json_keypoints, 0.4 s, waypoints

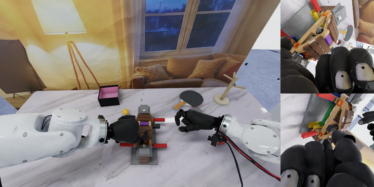R 434 -162 169, -21 82 -54, -96 -8 26, 12, tips -50 -119 188, -40 -138 195, -50 -116 104, -25 -109 113, -14 -106 107. L 414 29 176, 47 -11 -88, 12 -98 18, 74, tips -45 94 214, -31 181 219, -23 116 122, -2 109 119, 11 106 112. Camera 164 -9 619, 72 1 -69, 0 -100 -2
{"right": {"points": [458.9, -259.5, 234.0, 448.9, -160.2, 165.4, 418.1, -162.8, 173.6], "thumb": [-50.0, -118.8, 188.0], "index": [-39.5, -137.6, 194.5], "middle": [-49.7, -115.7, 103.6], "ring": [-25.5, -108.7, 112.7], "little": [-14.1, -106.5, 107.3]}, "left": {"points": [357.4, 42.5, 281.2, 419.2, -16.3, 184.6, 408.4, 75.2, 167.5], "thumb": [-45.3, 94.2, 213.5], "index": [-31.0, 181.4, 218.8], "middle": [-23.3, 116.1, 121.6], "ring": [-2.4, 109.4, 119.2], "little": [11.3, 106.2, 111.6]}}

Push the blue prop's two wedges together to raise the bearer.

{"right": {"points": [427.4, -254.8, 161.8, 430.0, -148.4, 104.6, 403.2, -147.1, 112.6], "thumb": [-49.0, -119.9, 187.5], "index": [-38.8, -136.0, 193.4], "middle": [-49.8, -115.8, 103.6], "little": [-14.1, -106.4, 107.4]}, "left": {"points": [369.9, 74.7, 281.2, 425.4, 12.0, 184.8, 403.3, 92.3, 159.2], "thumb": [-42.4, 96.4, 213.8], "index": [-26.8, 175.9, 218.6], "little": [11.2, 106.3, 111.5]}}
